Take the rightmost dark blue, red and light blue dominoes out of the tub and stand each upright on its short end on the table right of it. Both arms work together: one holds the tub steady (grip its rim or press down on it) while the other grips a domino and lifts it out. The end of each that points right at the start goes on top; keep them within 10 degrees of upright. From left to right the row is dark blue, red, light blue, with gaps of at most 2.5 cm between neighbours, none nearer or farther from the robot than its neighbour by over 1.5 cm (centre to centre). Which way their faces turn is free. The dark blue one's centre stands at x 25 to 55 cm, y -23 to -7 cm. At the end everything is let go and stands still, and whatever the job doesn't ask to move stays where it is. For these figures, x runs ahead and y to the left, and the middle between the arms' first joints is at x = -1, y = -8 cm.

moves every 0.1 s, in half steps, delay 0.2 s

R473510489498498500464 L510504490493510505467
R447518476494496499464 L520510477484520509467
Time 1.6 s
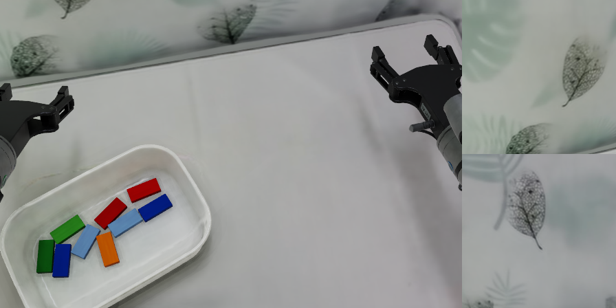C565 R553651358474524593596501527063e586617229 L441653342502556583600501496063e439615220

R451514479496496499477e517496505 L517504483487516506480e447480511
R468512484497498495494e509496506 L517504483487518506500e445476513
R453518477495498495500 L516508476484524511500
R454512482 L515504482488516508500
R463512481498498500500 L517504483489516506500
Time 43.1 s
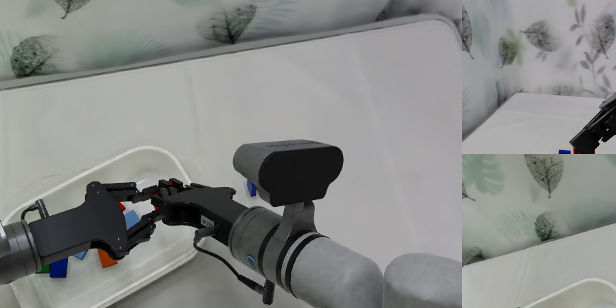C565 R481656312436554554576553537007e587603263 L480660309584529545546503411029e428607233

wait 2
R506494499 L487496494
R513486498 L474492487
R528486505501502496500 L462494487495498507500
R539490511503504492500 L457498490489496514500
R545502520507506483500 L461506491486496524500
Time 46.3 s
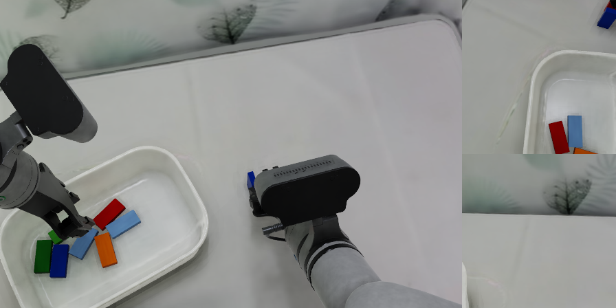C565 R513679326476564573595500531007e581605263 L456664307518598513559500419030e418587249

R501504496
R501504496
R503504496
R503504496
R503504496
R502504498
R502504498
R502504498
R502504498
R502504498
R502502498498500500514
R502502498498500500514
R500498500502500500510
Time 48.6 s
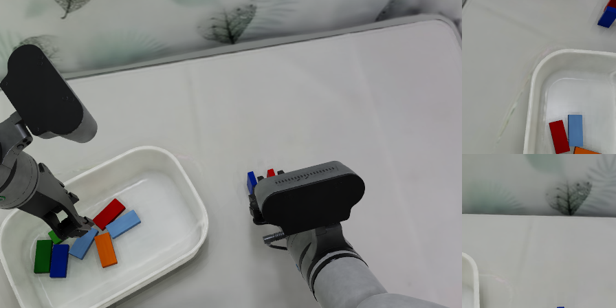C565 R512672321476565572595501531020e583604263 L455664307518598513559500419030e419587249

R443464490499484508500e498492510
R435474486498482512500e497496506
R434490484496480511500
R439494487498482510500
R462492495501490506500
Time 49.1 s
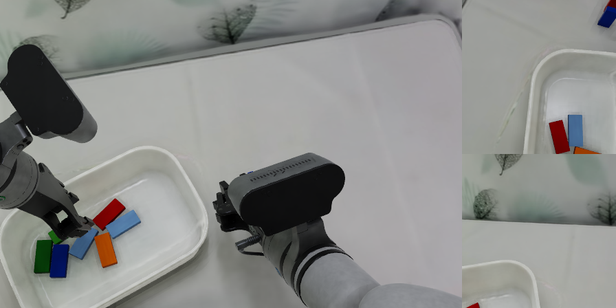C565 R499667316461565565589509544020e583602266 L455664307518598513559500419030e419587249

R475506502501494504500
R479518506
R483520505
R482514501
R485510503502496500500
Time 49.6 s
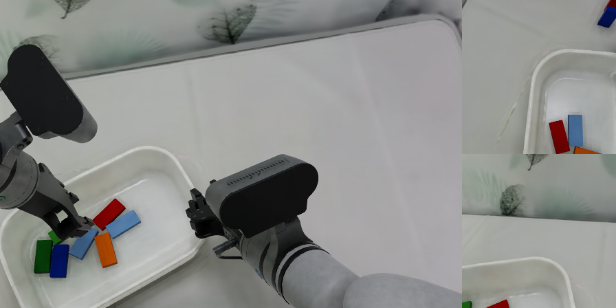C565 R491670316454564561586513550020e581602266 L455664307518598513559500419030e419587249

R487508504
R491506505
R489504502
R489504502502498502500
R489504502
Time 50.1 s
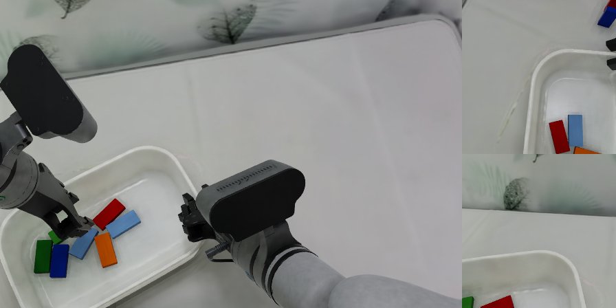C565 R489674316453564561585513551020e578603265 L455664307518598513559500419030e419587249

R493502503
R495498503
R495496503
R497496504
R497494504
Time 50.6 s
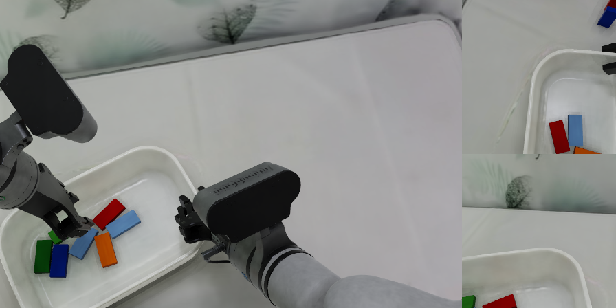C565 R488675316452564560584514552020e578604265 L455664307518598513559500419030e419587249

R497494504
R497494504
R497494504
R497494504
R498496502
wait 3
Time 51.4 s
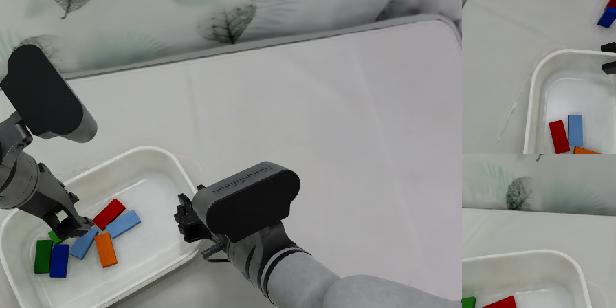C565 R488675316452563561584514552020e577604265 L455664307518598513559500419030e419587249

hold
R500498500500500500479 L523520498500502498500
R500498500498500500479 L545540496503506496500
R500500500498500500490 L552546493503506494500
R504500503 L540552495503502494500
R504502503 L533562498
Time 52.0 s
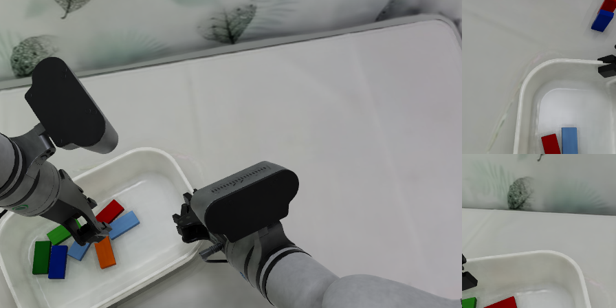C565 R487674316452564560584514552004e577604265 L461669306519597513556500417030e421590248

R504502503 L521544498500502498500
R504502503 L512532500
R504502503 L506534503
R504502503 L504530499
L504522501
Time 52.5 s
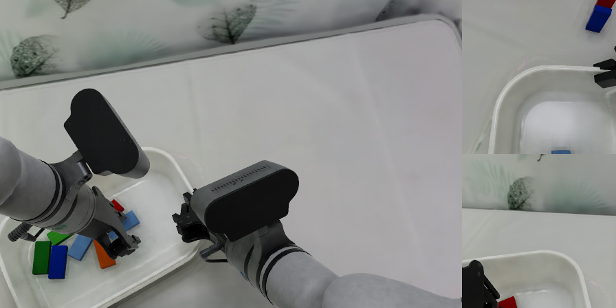C565 R487674316452564560584515552004e577604265 L467681306522597514555500416030e426596247

L505512493
L509506483
L513506474
L513506470
L506500479
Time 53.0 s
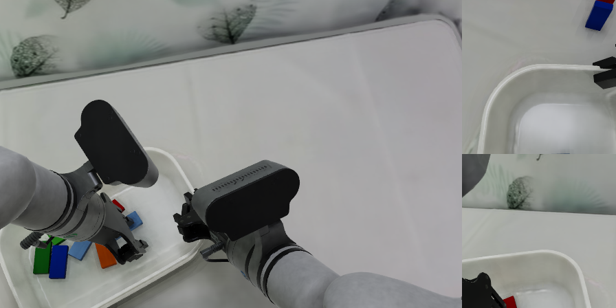C565 R487675316452564560584514552004e577604265 L469684306522596515555501417030e427597246

L500494488
L487494504
L479494515
L478494519
L485496518
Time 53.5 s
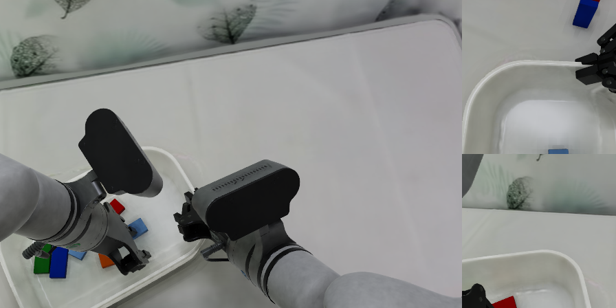C565 R488675316452564560584514552004e578604265 L469683303522597514555500416030e427598245

L490496510
L497502506
L500508502
L502510502
L502506500
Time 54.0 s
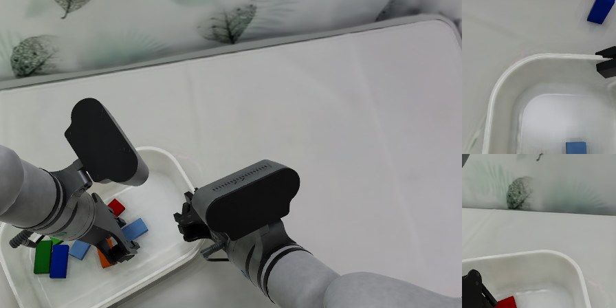C565 R488675316452564560584514552004e578604265 L466683305522597514555500417030e426597246

L500508500
L500510502
L500510500
L500504500
hold
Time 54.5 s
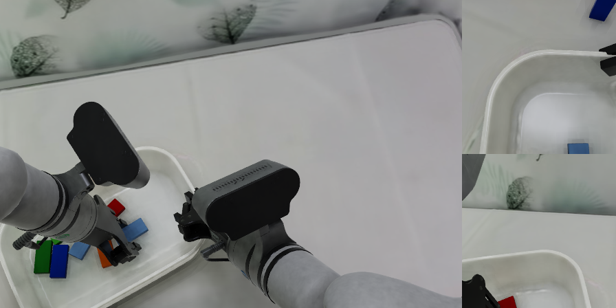C565 R488675316452564560584514552004e578604265 L467685306522597514555500417030e427597246

hold
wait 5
L500502498500500500484
L500502498500500500484
L500502498500500500490
hold
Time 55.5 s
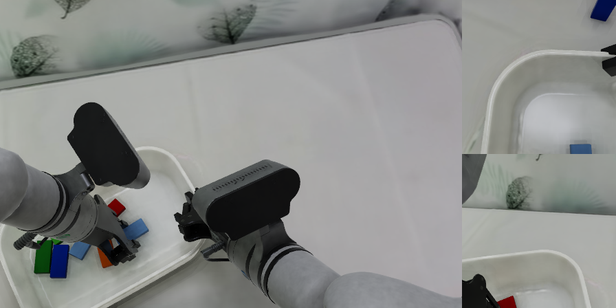C565 R488675316452564560584514552004e578604265 L467686306522597514555500417018e427598246

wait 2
L500500500500500500506
hold
L496482497500500498500
L495464495503500494500
L494446499508500487500
L498438498509502481500
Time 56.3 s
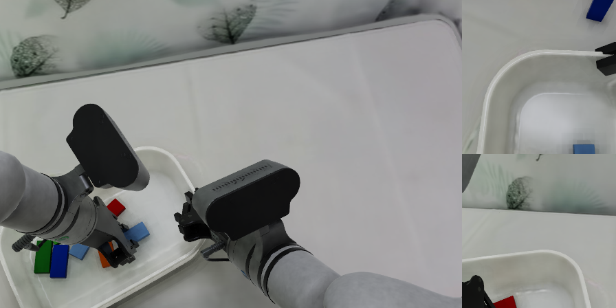C565 R488675316452564560584514552004e578604265 L467684305523596515555500416018e426598244

L504440501512502476500
L509442504515502472500
L513444504515502470500
L515442507515502470500
L507466505509500481500
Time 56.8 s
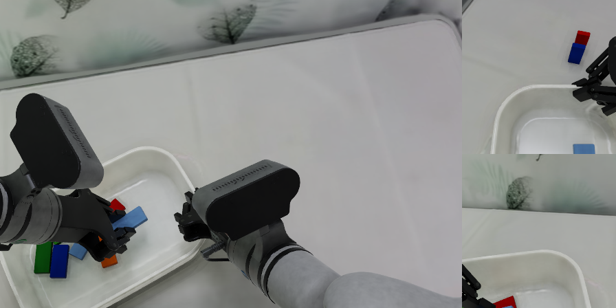C565 R488675316452564560584514552004e578604265 L469669305542587524552499414018e417597236

L500488502503498494500
L500496500
L500496502
L498498502
L498498502
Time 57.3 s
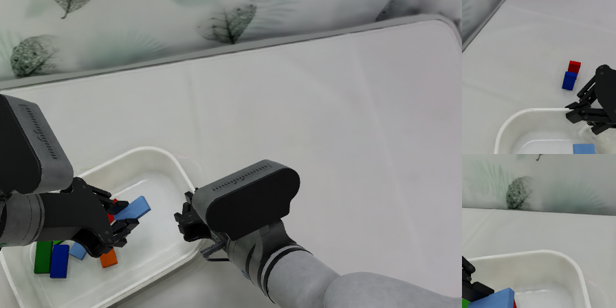C565 R488675316452564560584514552004e578604265 L470663306551581529551498414018e415599230

L498498502
L499496504
L500496502
L500498502
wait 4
R500500500500500500529 L509496506508502487500
R500500500500500500529 L517494507515504474500
R505492493499502504522 L520496503514502468500
R511484486496502509505 L524494504514502466500
R522470480491506515500 L526494505514502466500
R527458474488508520500 L526494505514502466500
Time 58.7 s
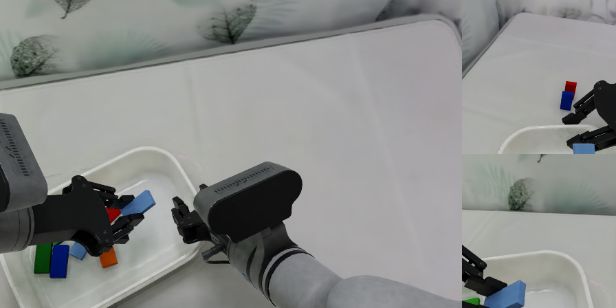C565 R488673315451563560584517552031e580604264 L473662308565568535547500412018e417602227

R522446478488508524500 L524492504512502470500
R519438485488508524500 L524492504511502472500
R512446490489506518500 L521490506510502477500
R494452491488508520500 L522490504508502477500
R479452492488508522500 L521488506512504476500
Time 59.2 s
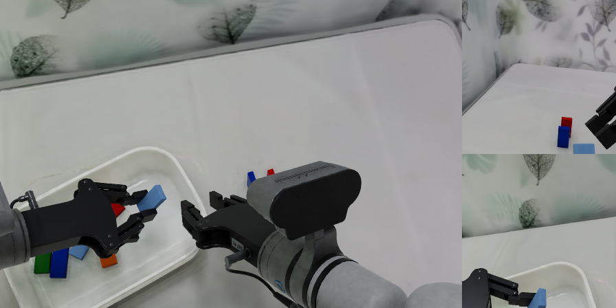C565 R491659308441559555581540544032e592603261 L477662309581543541545500411018e424605230

R475456492488506520500 L521490506510504479500
R477486504494502511500 L517488507504502489500
R479510513 L511488506
R481514515 L504496501
R486504508
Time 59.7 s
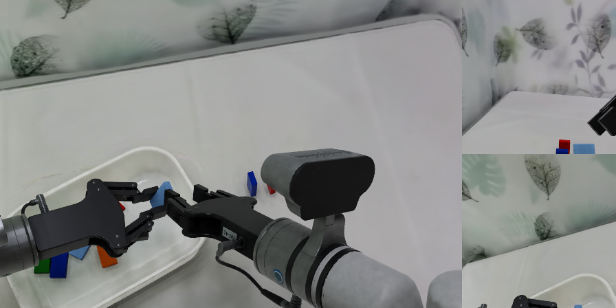C565 R487652308436555554576553537032e593603261 L480660310586530541543501410018e428603240

R491506506
R490508508
R488506508
R489504506
R491504506
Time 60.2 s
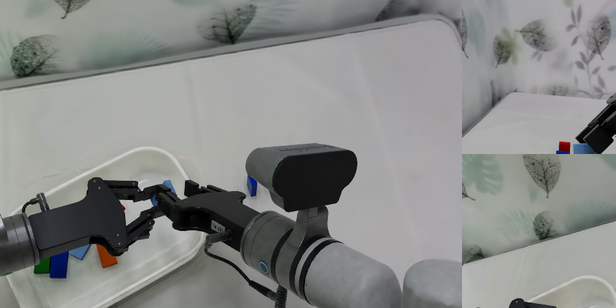C565 R484655310436555554576553537032e590603262 L480660310586530541543501410018e428603240

R491504506
R491504506
R493502505
hold
hold
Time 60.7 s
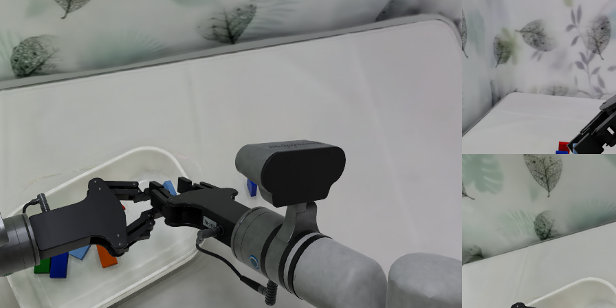C565 R482656312436555554576553537032e588604262 L480660310586529541543500410018e428603239

hold
hold
R500500500500500500474
R500500500500500500474
R500500500500500500484
hold
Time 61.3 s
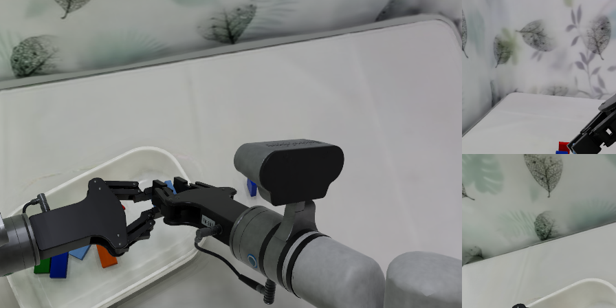C565 R481656312436554554576553537014e587604262 L480660310586529541543500410018e428603239

hold
hold
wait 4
L500500500500500500514
L500500500500500500512
L500500500500500500508
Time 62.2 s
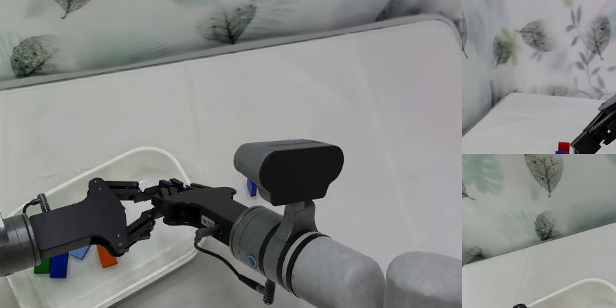C565 R481656312436554554576553537007e587604263 L480660310586529541543500410020e428603239

hold
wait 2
R509490497 L489496496
R517480497 L477492490
R541488509504504491500 L473490489497500508500
R559500523507506481500 L477490490493500515500
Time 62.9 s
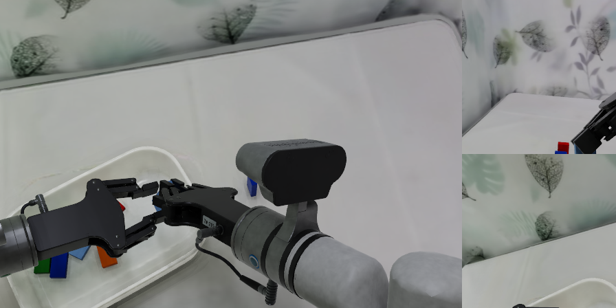C565 R482655311436554554576553537007e588603263 L479660309586529541543500410030e427603238

R566512528510506475500 L483498491492500523500
R566518530511506473500 L487506494489500528500
R549514523508506479500 L491506496492500523500
R547514523510506479500 L491506496492500521500
R555518524510506475500 L492504497489500527500
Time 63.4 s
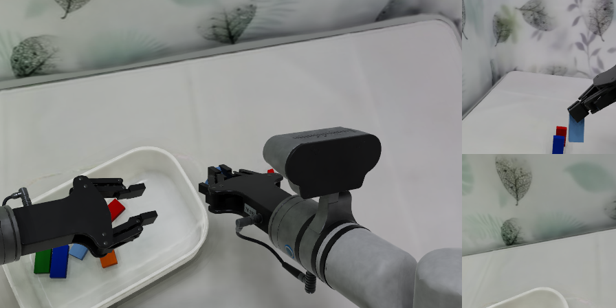C565 R498657318450561562587535535007e592599265 L476657308580547538543499410030e421605227

R547514521508506479500 L494500501494502521500
R547514521508504479500 L492502501494502521500
R559518525510506475500 L494502501489500527500
R553514524510506479500 L497496504494502521500
R540528517507504483500 L495498503494504521500
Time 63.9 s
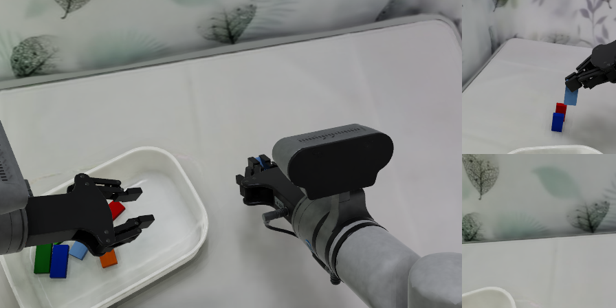C565 R509661322465564568593516533007e591599267 L475658307570563533544498410030e417602227

R536542516507504485500 L496500501492502525500
R534542512504504487500e497520481 L499496504494504523500
R513538504503500494500 L496500501495502517500
R500536498 L495498503496502513500
R497532495 L496500501496502511500
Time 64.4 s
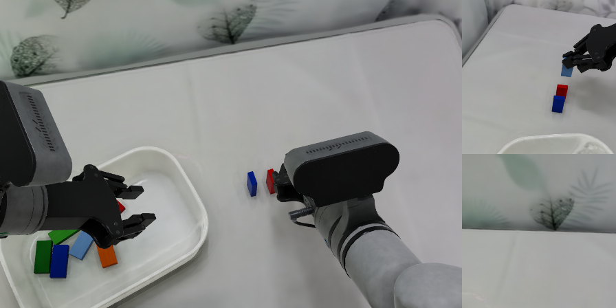C565 R520669327477564573595500530007e590601265 L475658307558577527544499410030e415597233

R496524497 L497498504498502510500
R496520497 L498500502499502508500
R496518497 L498498502499500506500
R496514497 L496500501499500506500
R498512498 L496500501499502506500
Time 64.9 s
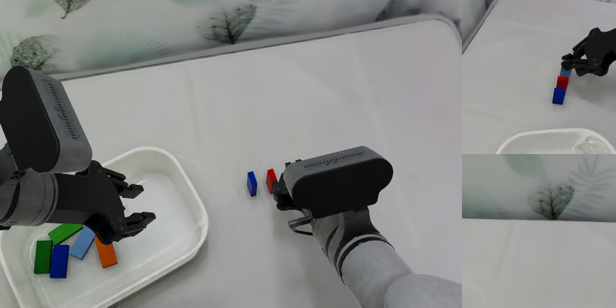C565 R520676327477564573595500530007e589604262 L475657307552582524544499410030e415594237

R498512498 L498498502499502506500
R498514498 L497500504
R496512497 L497500504499500504500
R496506497e500508488 L496500501
R499506496e502508490
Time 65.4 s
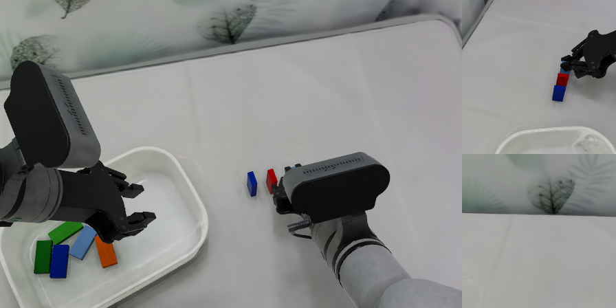C565 R520679327477564574595500530007e588605261 L475657307549584523543499410030e415593239

R499506496 L496500501
R499506496 L496500501
R499506496 L496500501
R499506496
R499506496
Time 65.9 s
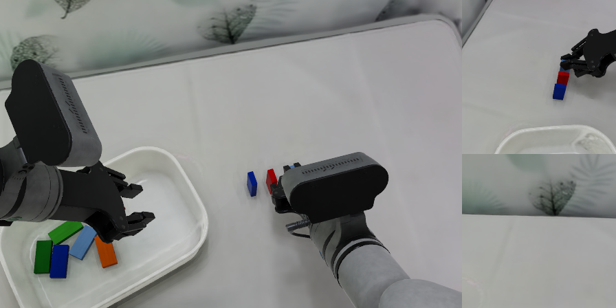C565 R520679328477563574595500530007e588606260 L475657307548584523544499410030e415593239

R501506494
R501506494
R499506494
R499506494
R501506494
R501506494
R501506496498500500514
R499506496498500500514
R499502496498500500510
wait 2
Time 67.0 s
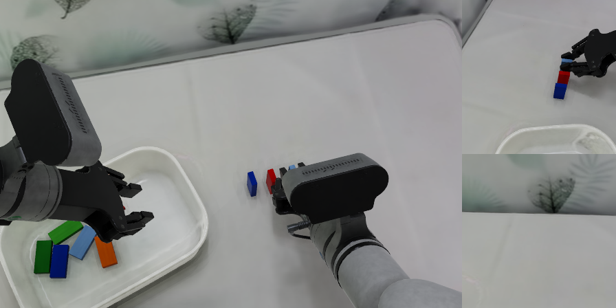C565 R520680327477564573595500530019e588606260 L475657307548585523544500410030e415593239

hold
hold
R500490500
R503482496
R505472495
R505468493
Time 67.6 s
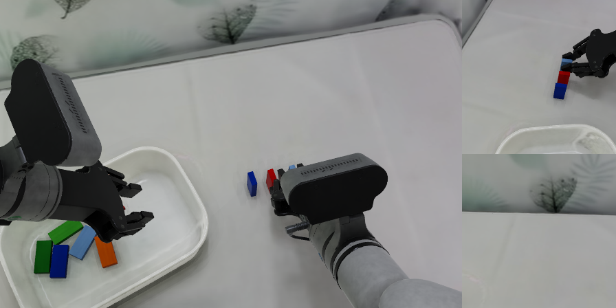C565 R520678326477564573595500530020e588605260 L475657307548585523544500410030e415593239

R506454491
R508442489
R507464495
R506492501
hold
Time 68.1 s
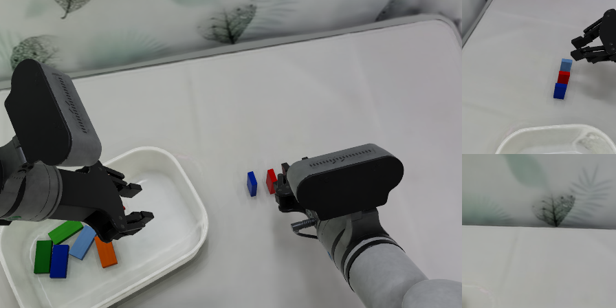C565 R520667324477564573595500530020e591603262 L475657307548585523544500410030e415593239

hold
hold
hold
hold
hold
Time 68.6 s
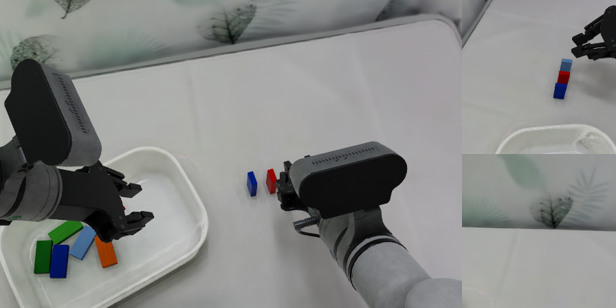C565 R521667324477564573595500530020e592602262 L475657307548585523544500410030e415593239

hold
hold
hold
hold
hold
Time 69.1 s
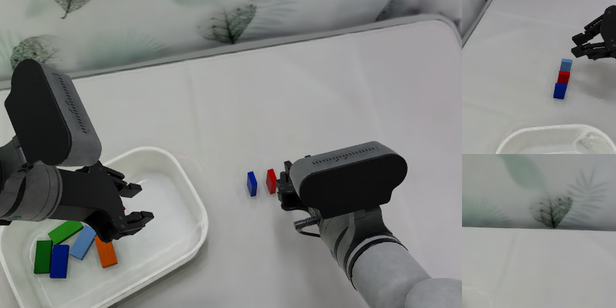C565 R521667324477564573595500530020e592602262 L475657307548585523544500410030e415593239

hold
hold
hold
hold
hold
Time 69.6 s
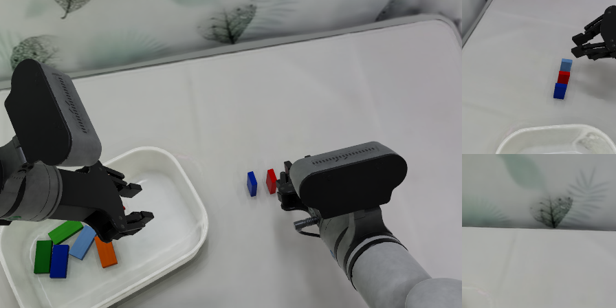C565 R521667324477564573595500530020e592602262 L475657307548585523544500410030e415593239

done
